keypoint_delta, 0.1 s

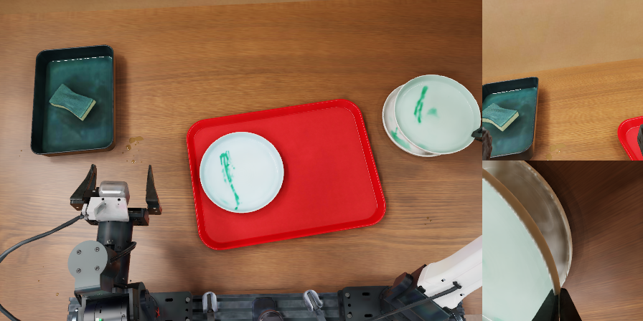R 495 806 307, -32 92 21, 77 38 -51, 3. L -221 703 195, -1 9 100, 100 9 0, 97. Camera 888, -1 95 30, 100 1 0

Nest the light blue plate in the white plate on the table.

R500509502500500500493497504 L500500500500500500500500500
